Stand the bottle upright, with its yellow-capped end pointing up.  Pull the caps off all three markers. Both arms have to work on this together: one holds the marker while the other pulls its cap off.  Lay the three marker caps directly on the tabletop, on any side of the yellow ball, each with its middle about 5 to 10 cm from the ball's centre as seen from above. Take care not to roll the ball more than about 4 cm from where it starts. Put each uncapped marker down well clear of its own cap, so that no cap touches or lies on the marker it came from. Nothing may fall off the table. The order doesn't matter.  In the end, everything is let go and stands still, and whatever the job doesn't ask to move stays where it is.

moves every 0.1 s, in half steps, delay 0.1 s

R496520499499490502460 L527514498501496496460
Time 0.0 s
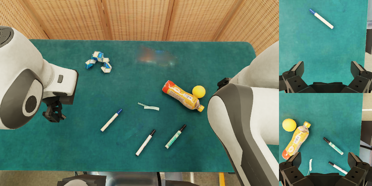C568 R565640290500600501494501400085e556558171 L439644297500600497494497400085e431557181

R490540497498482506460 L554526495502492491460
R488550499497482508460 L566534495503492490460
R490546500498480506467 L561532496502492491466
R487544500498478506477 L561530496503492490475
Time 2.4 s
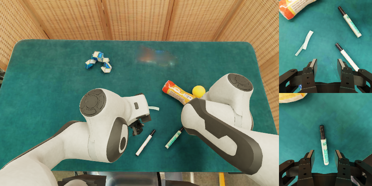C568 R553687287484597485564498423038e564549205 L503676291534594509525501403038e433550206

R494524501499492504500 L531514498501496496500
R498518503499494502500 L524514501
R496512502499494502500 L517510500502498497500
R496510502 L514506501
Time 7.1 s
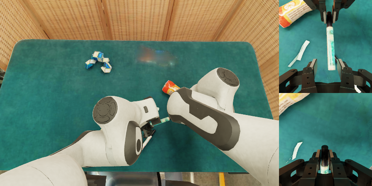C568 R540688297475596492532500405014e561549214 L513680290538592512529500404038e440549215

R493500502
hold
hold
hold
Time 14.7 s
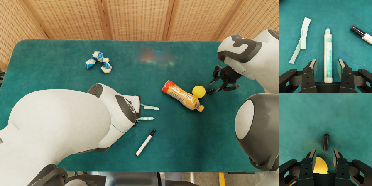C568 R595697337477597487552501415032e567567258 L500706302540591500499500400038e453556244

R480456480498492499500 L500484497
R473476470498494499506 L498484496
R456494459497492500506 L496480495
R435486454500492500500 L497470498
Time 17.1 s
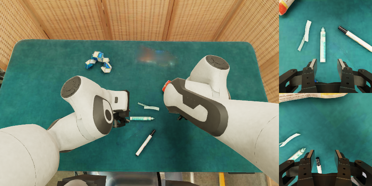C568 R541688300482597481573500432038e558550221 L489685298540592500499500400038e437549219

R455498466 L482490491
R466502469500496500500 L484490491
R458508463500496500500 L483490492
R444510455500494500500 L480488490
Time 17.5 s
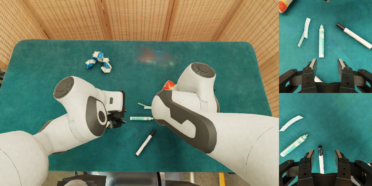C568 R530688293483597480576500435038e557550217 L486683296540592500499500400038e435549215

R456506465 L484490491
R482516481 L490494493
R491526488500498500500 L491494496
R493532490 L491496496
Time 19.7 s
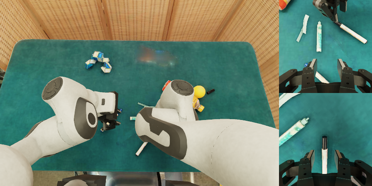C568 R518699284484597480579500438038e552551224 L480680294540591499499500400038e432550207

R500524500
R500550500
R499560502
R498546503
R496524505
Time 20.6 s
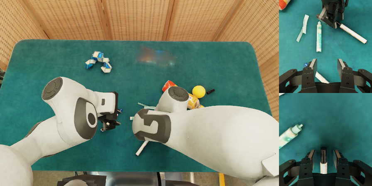C568 R518711284484597479579500439029e546555235 L480680294540591499499500400038e432550207

R500500500500500500476
R500500500500500500486
R500502500500500500487
R500472503500506500487 L504500501
R499442504500510500490 L510500500500496500500
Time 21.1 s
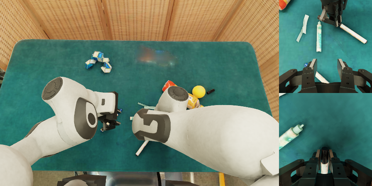C568 R518711284484597479579500438014e547554234 L480680294540591499499500400038e432550207

R500426503500510500490 L512500501
R504436505498520499490 L516500502500494500500
R506448509498532499490 L519502502500492500500
R504448515500538500490 L526502502502490501500
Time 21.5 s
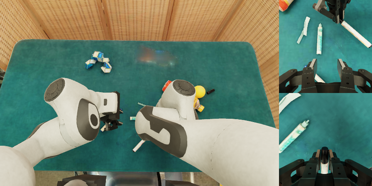C568 R518697286481596482570500428014e553551222 L483680294541591501502500400038e433550207

R502448514500538500490 L526502502500490503500
R501474506498520499490 L516502502499494502500
R500486513498520499490 L515502504500494500500
R502490524500532497490 L520502503500492500500
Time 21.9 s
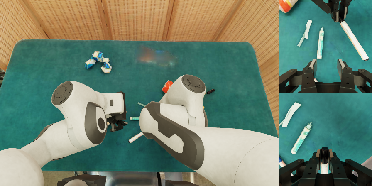C568 R518689288477596486554501416014e556549214 L487680294540591503507500400038e433550207

R502488521501522498490 L517502500
R499496514500516500490 L514502501500496500500
R500502517500522500490 L509502504500494500500e514500501
R500502523500522500490 L513502502500494500500e516500499
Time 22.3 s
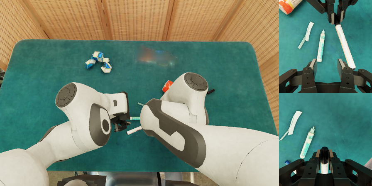C568 R518687292476597490536500407014e556549214 L490680294541591505512500401038e434550208

R499502514500514500490 L509502502
R498500513500512500490 L506500502
R499500514500514500490 L506502502499496502500
R501502516500516500490 L510502503
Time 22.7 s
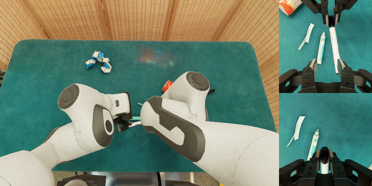C568 R518687296474596493525500403014e555550215 L492680294541591506514500401038e436550208

R500502517501516498490 L510502503
R499502512501510498490 L506502502500498500500
R498500506 L503502502
L503502500
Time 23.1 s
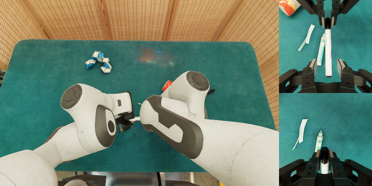C568 R518687298474597496517500401014e555550216 L493680294541591506516500401038e436550208

hold
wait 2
L509516502
L514532501
L518536503
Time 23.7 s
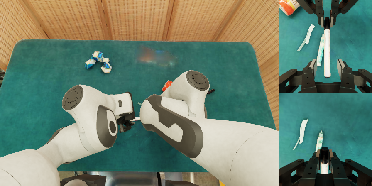C568 R518687298474597496516500401014e555550216 L494682294540591506516499401038e437549210

L515528504
L510514503
L507512500
L505508504502500501462
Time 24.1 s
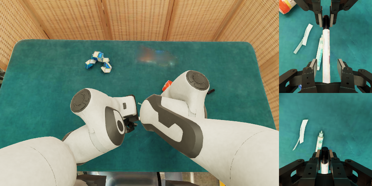C568 R518687298475597496516500401014e555550216 L496687294540591506516499401038e440549218

L505506504502500501462
L503502502500500500466
L502500501500500500475
L500500500500500500484
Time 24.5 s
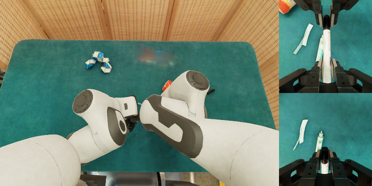C568 R518688298475597496516500401014e555550216 L497688294540591507516500401015e441550219

L500500500500500500487
R509500502 L500500500500500500487
R515500504 L500500500500500500487
R540500507
R560500510
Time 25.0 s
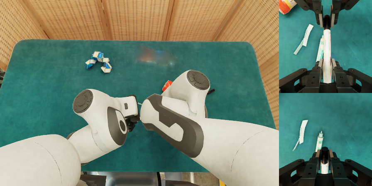C568 R519687298474597496516500401014e555550217 L498688294540591507516500401014e441550219

R577502528500498500490 L488506496500504500490
R560500537500494500490 L489506492498508499490
R545500544500492500490 L491504496498506499490
R552502541500494500490 L489506494500506500490
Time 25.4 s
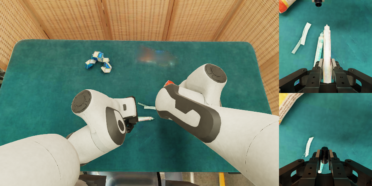C568 R532687305475597496518501402014e557550219 L496689293540591505513500401014e441550220

R556500539499494502490 L489510492500508500490
R555498544499492502490 L487510490500508500490
R534500531497494500490 L492506497
R536502529498494499490 L492510497500506500490
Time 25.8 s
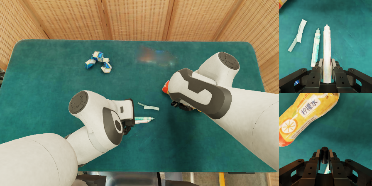C568 R542687313475597495522501403014e558551226 L494691292540592503508500400014e441549220

R545500534500494500490 L491516496501508498490
R559500544499494502490 L488522493498508499490
R542500531 L492514497
R533500530500494500490 L496514499500504500490
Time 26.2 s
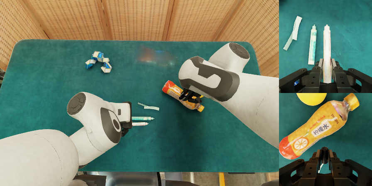C568 R552688320475597493526500403014e559553232 L491694290540591501503500400014e442550222

R540500533500492500490 L496518499
R559500544500494500490 L492526497500504500490
R542500531 L497516500
R533498530500494500490 L499512504
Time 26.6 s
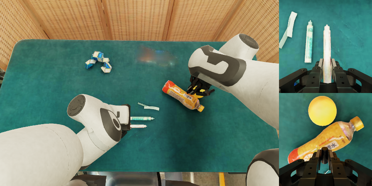C568 R563688329475597492530500405014e560556240 L490698289540592500500499400014e443550227

R540500533500492500490 L499516502
R561500546499494502490 L498524499500502500490
R543502530 L500516503
R533500530499494502490 L501512506
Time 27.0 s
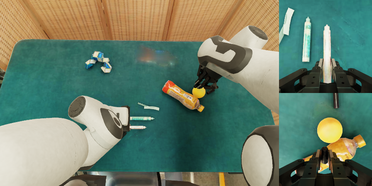C568 R572688336476597491533500406014e562559247 L489702288540592499499499400014e445551231

R538502536500492500490 L500514503
R558504546500492500490 L502520501
R542502531500494500490 L502512504
R528518523499490502490 L502510504
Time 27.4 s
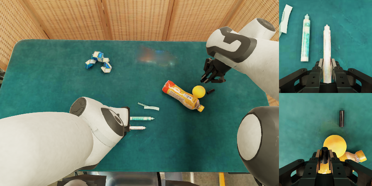C568 R580689343476597490537500407014e564563253 L489704288540592499499499400014e447552234

R526538525500486500490 L500512503
R542554534500484500490 L500516503
R528532523500490500490 L502510504
R507526510499492502490 L504506505
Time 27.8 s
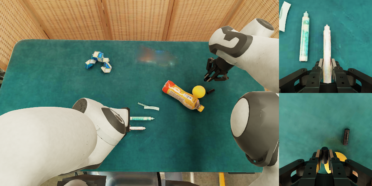C568 R588697349477597488546500411014e567570262 L489707288540592499499499400014e448553237

R497532500500490500490 L503508502
R503548502500490500490 L502510501
R505540504502492501490 L500508503
R502518504 L502504504
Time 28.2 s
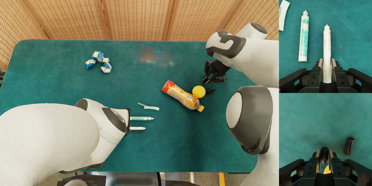C568 R589705349478597486552499414014e568575266 L489709288540592499499499400014e449554239

R500512503502496501490 L502504504
R499516502 L500506503
R498518503500496500490 L500506503
R499514502500496500490 L502504504
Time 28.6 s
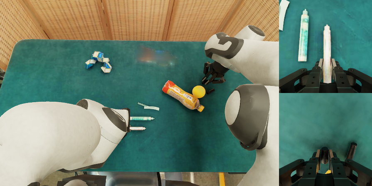C568 R589708349478596486554500416014e569577268 L489709288540592499499499400014e449554240

R500512503500496500490 L502504504
R502514501501496498490 L500504503
R502510501503496500518 L500504503501502498525
R500504500502498501518 L502504504501502498525
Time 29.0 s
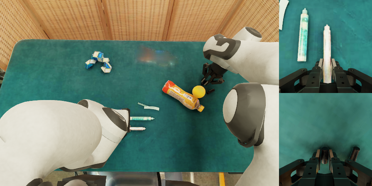C568 R589711350479597485556500417014e569579269 L489710288540591499499500400014e450555241

R498502499500500500518 L502502504500500500524
R497502500500500500509 L500502503500498500515
L500500503500500500506
hold
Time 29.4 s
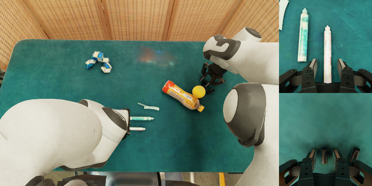C568 R589711350478596485556500417032e569579270 L489711289541591499499500400038e450555242

hold
hold
hold
R500470500500498500500 L502488501
R500440500500496500500 L502474501
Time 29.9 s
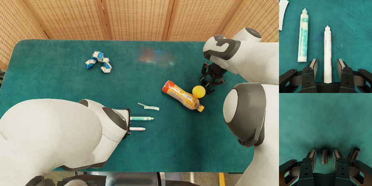C568 R589711350479597485556500417032e569578269 L489710289541591499498500400038e450555241

R500422497500494500500 L500466500
R480414487500492500500 L495456496
R458412479498490499500 L494448498
R438434473498492499507 L492448501
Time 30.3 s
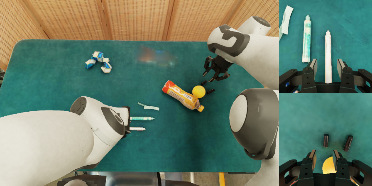C568 R587695349479597485560500420032e567572263 L489703289541591499498500400038e446552233

R436468472500496500507 L487460500
R438500469500496500500 L483470502
R462498481 L490478503
R458488483 L485480504
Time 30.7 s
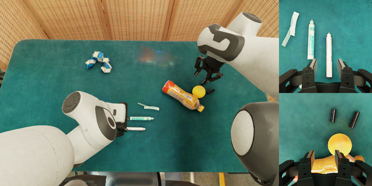C568 R573689344480597484564500423038e563565256 L487695290541591499498500400038e441550223

R450494477500498500500 L478482506
R430502470498496499500 L472476511
R449498482 L481482506
R460496483500498500500 L479490504
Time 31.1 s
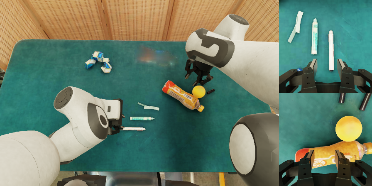C568 R561688341480597483565500424038e560562252 L483691292541591499498500400038e438549218

R454498478 L474492508
R432498471500496500500 L466486512
R447498480 L477490508
R457498480 L480492507
